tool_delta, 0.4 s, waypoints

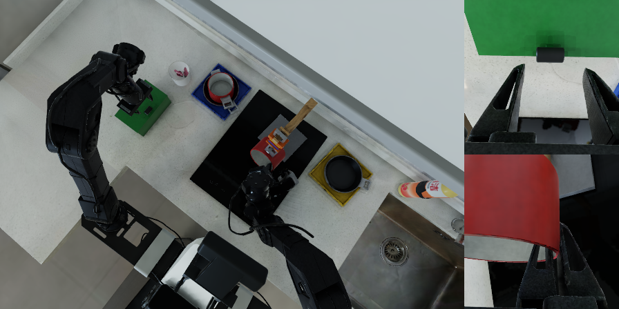R 121 798 92, 33 64 69, 54 47 -70, 5. L -284 777 291, 2 100 0, 59 -1 81, 48. Camera 900, 0 99 17, 100 0 0

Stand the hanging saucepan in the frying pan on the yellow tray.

R508487481499502499495 L500499502500500500501
